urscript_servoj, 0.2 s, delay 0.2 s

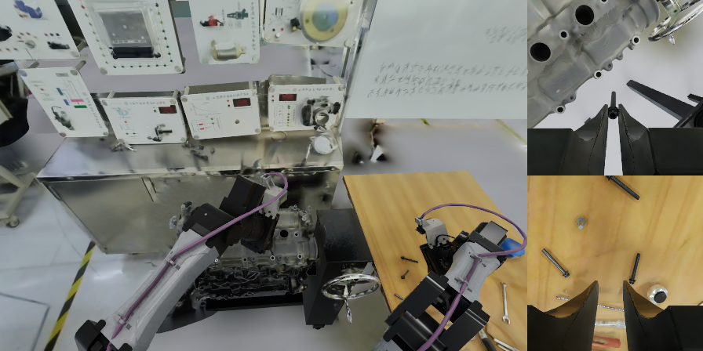R joints -55 109 92 -53 -20 -67, 264 -546 126, 46 -6 -89, 22 -96 17, 23. L joints -37 96 103 -58 11 -4, 303 -63 272, 38 -52 -77, -65 -74 19, 9. Camera -50 -34 888, 70 -4 -72, -7 -100 -1
servoj([-0.9673, 1.9037, 1.5988, -0.9323, -0.3527, -1.1738]) # right
rq_move(187) # right
servoj([-0.6518, 1.6821, 1.8022, -1.0176, 0.1915, -0.0647]) # left
rq_move(228) # left

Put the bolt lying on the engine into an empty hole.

servoj([-0.9879, 2.1890, 1.9264, -1.1084, -0.2335, -1.0695]) # right
rq_move(184) # right
servoj([-0.6372, 1.5313, 1.6227, -0.9510, 0.0700, 0.1064]) # left
rq_move(255) # left
